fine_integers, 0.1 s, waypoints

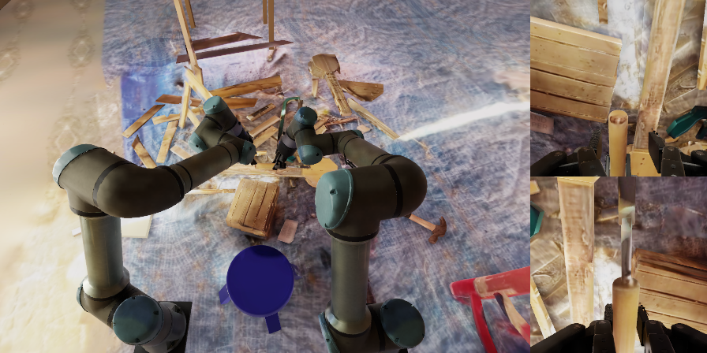R 618 -25 174, 1 34 -94, -100 1 0, 26. L 626 66 219, 0 -39 -92, 100 -1 0, 50. Camera -97 -15 1152, 56 3 -83, 1 -100 -3
61814,-2514,17377,-20193,20366,3541,2564,62598,6598,21868,20089,19975,-4070,5047

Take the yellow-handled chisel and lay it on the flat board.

62142,624,17145,-20301,20285,3531,0,61963,8170,23209,19822,19817,-4308,5102
